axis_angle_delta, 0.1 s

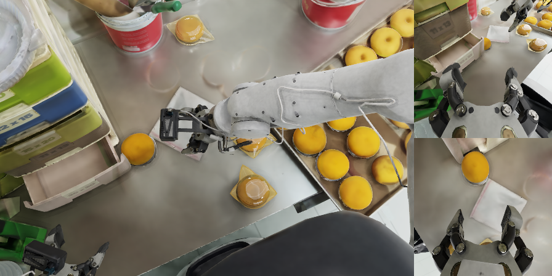R 474 -43 92, 29 52 -80, 90 -43 5, 91. L 329 247 178, 68 -62 -40, -67 -74 -1, 91. Camera 197 23 1001, 26 -12 -96, -42 -91 0

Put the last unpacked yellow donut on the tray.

right position: 0.8 3.4 -0.1; rotation: 0.32 -0.32 0.89 1.7; gripper: 9.2
left gripper: 9.1
